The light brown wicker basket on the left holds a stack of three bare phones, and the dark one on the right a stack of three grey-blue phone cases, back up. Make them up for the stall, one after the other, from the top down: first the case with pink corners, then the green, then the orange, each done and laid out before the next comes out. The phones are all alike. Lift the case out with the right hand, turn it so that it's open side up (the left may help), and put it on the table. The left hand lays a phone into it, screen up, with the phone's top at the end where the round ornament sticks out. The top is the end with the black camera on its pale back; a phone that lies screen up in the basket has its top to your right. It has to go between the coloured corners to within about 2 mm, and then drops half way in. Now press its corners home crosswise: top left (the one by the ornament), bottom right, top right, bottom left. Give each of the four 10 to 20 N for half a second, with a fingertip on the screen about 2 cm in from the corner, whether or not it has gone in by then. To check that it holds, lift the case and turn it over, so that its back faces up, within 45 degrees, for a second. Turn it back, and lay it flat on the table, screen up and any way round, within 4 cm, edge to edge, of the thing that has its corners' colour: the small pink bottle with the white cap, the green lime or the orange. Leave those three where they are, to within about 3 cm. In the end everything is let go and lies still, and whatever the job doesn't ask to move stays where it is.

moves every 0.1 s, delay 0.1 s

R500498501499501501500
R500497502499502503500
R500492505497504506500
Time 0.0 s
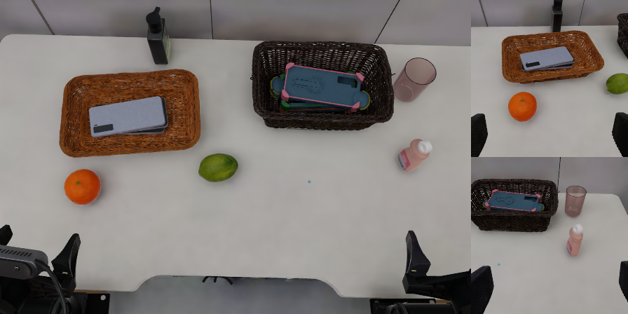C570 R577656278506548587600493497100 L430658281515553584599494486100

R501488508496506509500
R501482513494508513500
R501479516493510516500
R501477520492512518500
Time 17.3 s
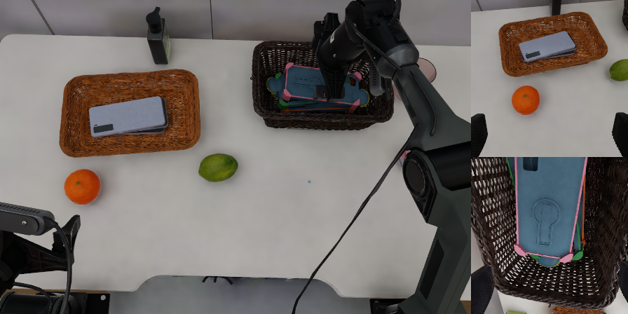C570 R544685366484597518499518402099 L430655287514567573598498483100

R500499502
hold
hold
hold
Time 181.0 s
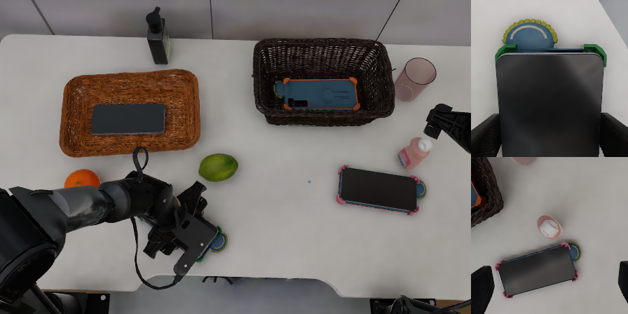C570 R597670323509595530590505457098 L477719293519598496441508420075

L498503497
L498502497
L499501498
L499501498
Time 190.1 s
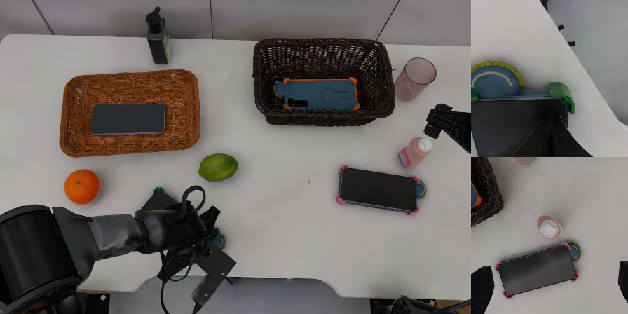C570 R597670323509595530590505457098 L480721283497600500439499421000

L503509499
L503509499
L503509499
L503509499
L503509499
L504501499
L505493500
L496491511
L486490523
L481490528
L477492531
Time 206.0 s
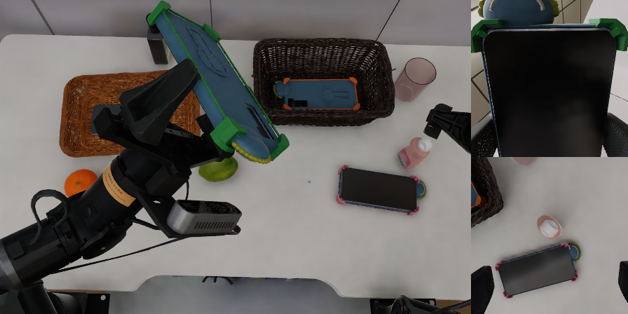C570 R597670323509595530590505457098 L500587302567442545559579513079

L533527519490501514490
L532529518489501514490
L531529517490501514490
L529529516490501514490
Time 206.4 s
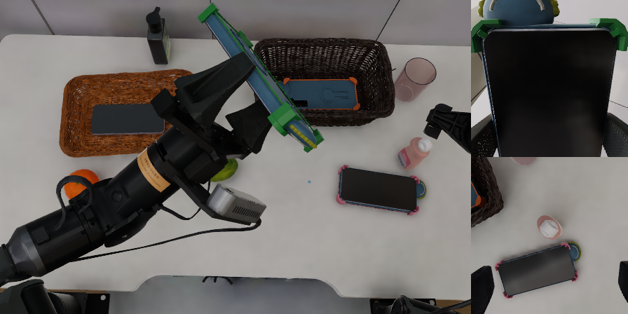C570 R597670323509595530590505457098 L512596308577459550545589504079

L527530516490501513490
L525530515490501513490
L524531513490501513490
L524532512490501513490
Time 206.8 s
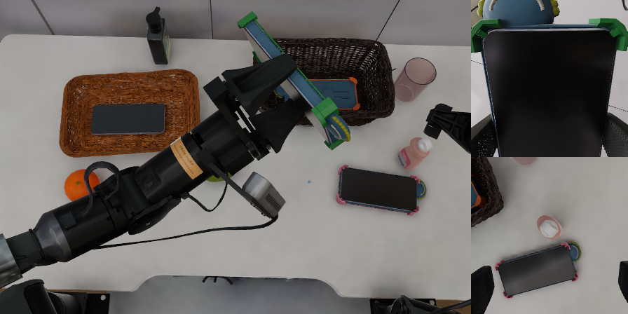C570 R597670323509595530590505457098 L521608313582478553530595494079

L523531511491501513490
L521532510491501513490
L520533509490501513490
L518531508491501512490
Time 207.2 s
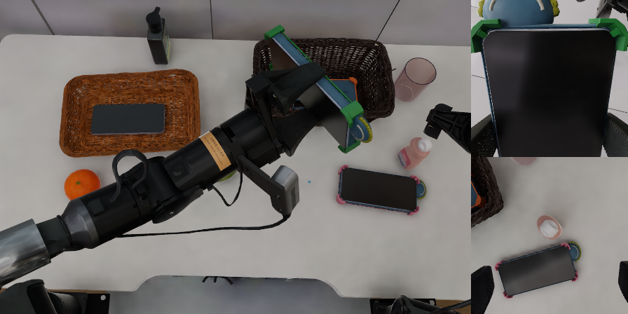C570 R597670323509595530590505457098 L529620317585497553514598484079

L517533506491501513490
L516534506490501513490
L514532505491501512490
L512534504491501513490
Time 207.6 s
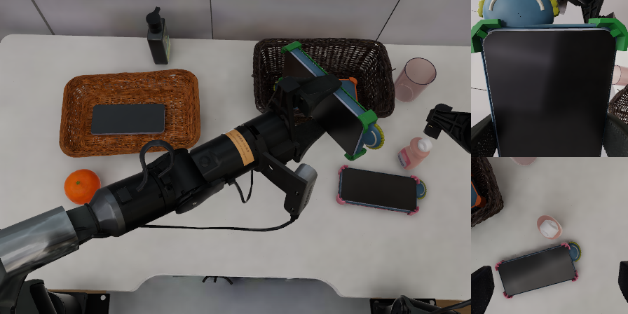C570 R597670323509595530590505457098 L535633319584516552497596474079

L512535503491501513490
L510532502491500512490
L509534501491500513490
L507535501490500513490
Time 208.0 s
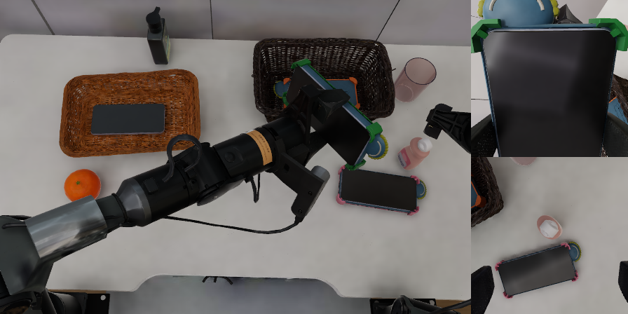C570 R597670323509595530590505457098 L539646320580534549482592466079

L506531500491501512490
L504534499491501513490
L504536497490501514490
L502531497491500512490
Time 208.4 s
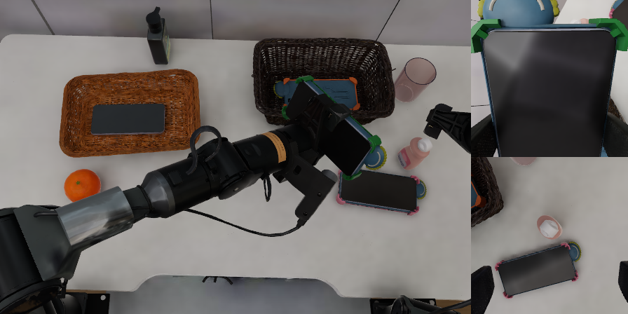C570 R597670323509595530590505457098 L541659320574551544467584457079

L500533496491500513490
L499536495490500514490
L498530496491500513490
L496532494491500514490
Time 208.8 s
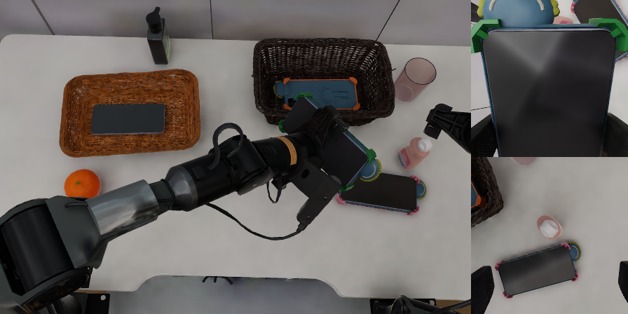C570 R597670323509595530590505457098 L542672319565566537453573450079

L494535492490500515490
L494529493492500513490
L492531491491500514490
L490534490490500516490
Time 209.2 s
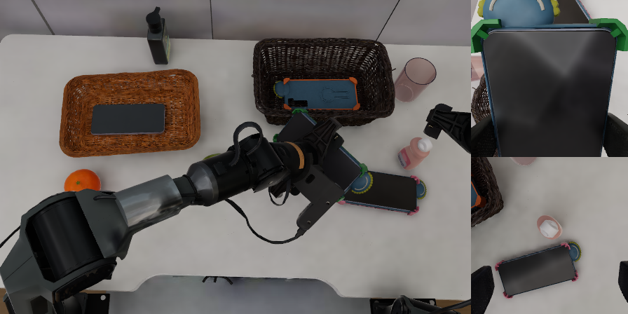C570 R597670323509595530590505457098 L541684317554579531442561445079

L490526491491500513490
L487529489490500515490
L485532487490500517490
L487524489491500514490
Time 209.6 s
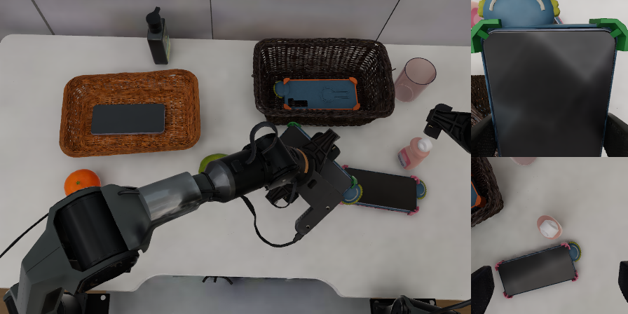C570 R597670323509595530590505457098 L539694315540589523433545441079

L484527486490500516490
L481529485489500518490
L483521487492500514490
L479524484491500516490
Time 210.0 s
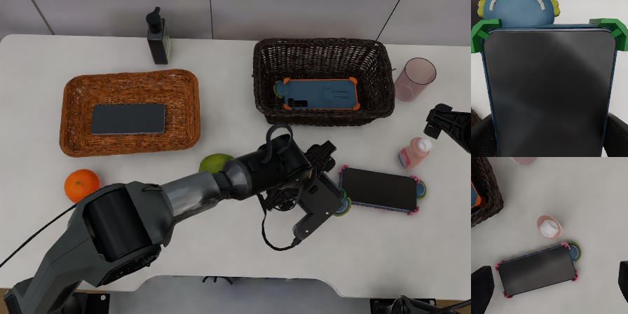C570 R597670323509595530590505457098 L535704311525596514427528438079

L477526482489500519490
L476530483489500519490
L476530484490500518490
L479525487492500514490
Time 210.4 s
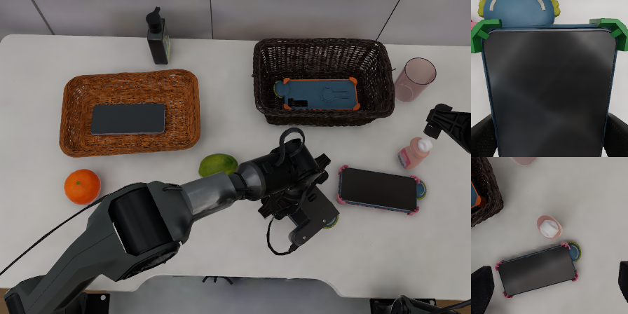C570 R597670323509595530590505457098 L530714308509599506423511437079

L484519490494500511490
L488514492496500508490
L489511494497500506490
L490508494497500506490
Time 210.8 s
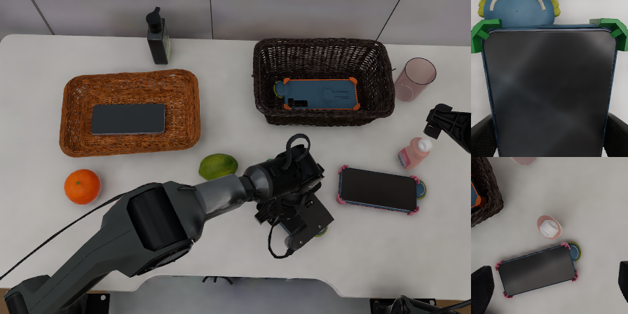C570 R597670323509595530590505457098 L528721306503600502422503437079

L490507495497500505490
L491504495497499504490
L491504496498500504490
L492504496498499504490
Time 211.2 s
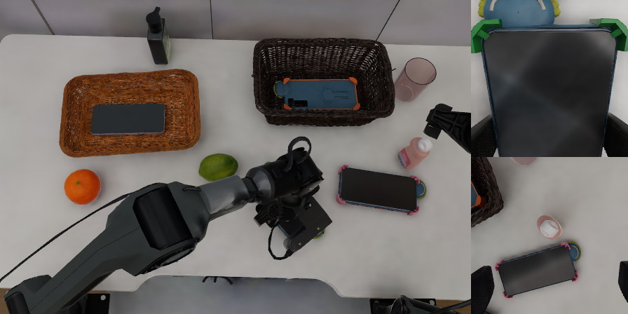C570 R597670323509595530590505457098 L528724306501600501422501437079

L492505496498499504490
L492505496498500503490
L492504496498500503490
L491504495498500504490
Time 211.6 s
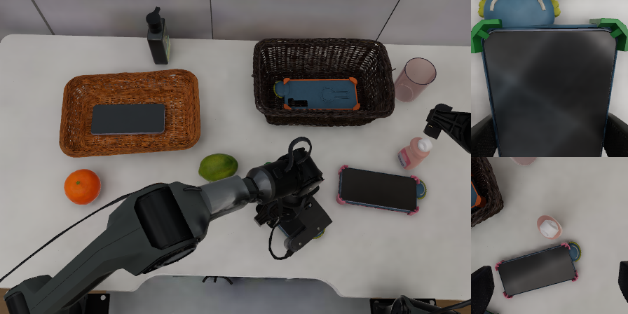C570 R597670323509595530590505457098 L528724306501600501422501437079

L491504495498500504490
L491504495498500504490
L490504495498500504490
L491504496498499503490
L492504496498499503490
L493503497498500503490
L494503497498500503490
L494503497
L495503498
L496502499
L498502500
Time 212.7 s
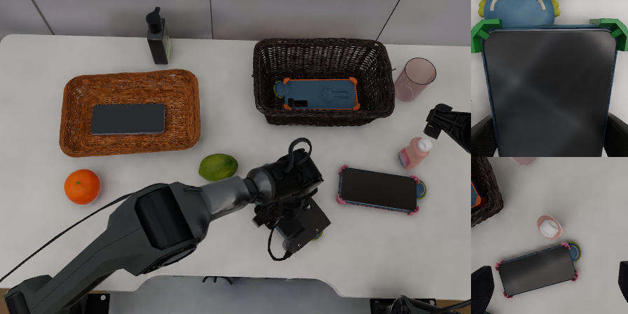C570 R597670323509595530590505457098 L527724305499600500422499437079

L498502500
L499501499
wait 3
L499501500500500500521
L499501500500500500521
L499501500500500500517
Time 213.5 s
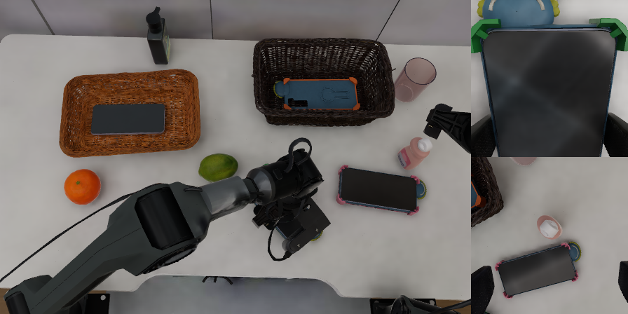C570 R597670323509595530590505457098 L526725304497600499422497437096

L503499502
L504500502
L504500502
L504500502
R499500502500498500500 L503494502
R498500504500495499500 L502488501
R496500509499491498500 L502474501502500497500
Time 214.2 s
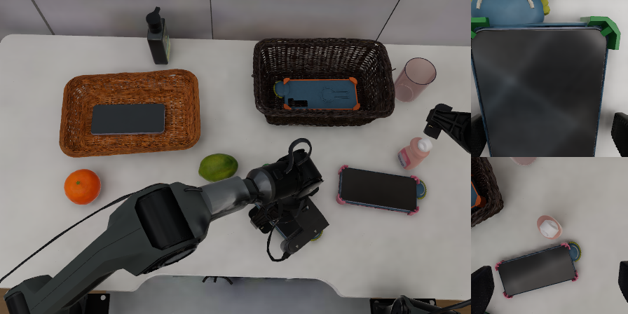C570 R597670323509595530591505458098 L526725304497600499422497438099

R494499513499487497500 L504460502503500495500
R494499512499488497500 L505460503503499494500
R493500511499487497500 L505454503503499494500
R493500512498485497500 L503451502504500494500
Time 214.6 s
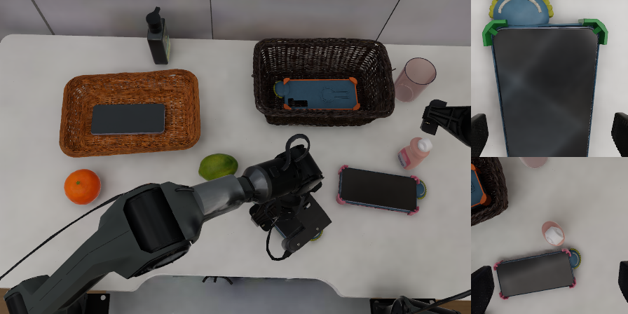C570 R596670327508595530595502469098 L527716305501600501422502438099

R492500514498483496500 L502447501504500493500
R493500510498488497500 L502458501503499494500
R491500511498486497500 L501458501503499494500
R490501514498483496500 L500455500504500493500
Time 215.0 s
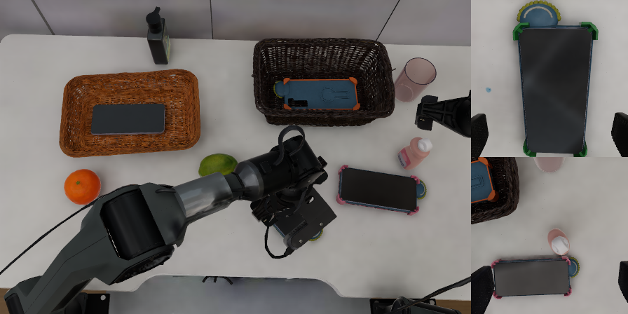C570 R594670331507595530599498483098 L527704305507600504422508438099

R491501512498484496500 L500460500503500494500
R489501514498482495500 L500465501503499494500
R487501517498479494500 L500470500502499495500
R485502520497476494500 L500477500502500497500
